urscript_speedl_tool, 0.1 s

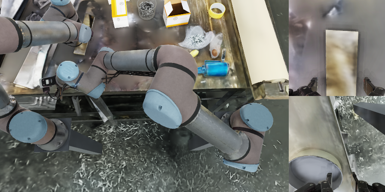R -446 918 383, -48 87 13, -27 0 -96, 39. L -373 929 699, 1 100 8, -99 0 14, 88. Camera 951, -2 94 34, 100 2 0

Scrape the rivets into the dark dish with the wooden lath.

speedl(in_tool([0.000, 0.000, 0.000, 0.00, 0.00, 0.00]), a=5) # right
rq_move(140) # right
speedl(in_tool([0.000, 0.000, 0.000, 0.00, 0.00, 0.00]), a=5) # left
rq_move(0) # left
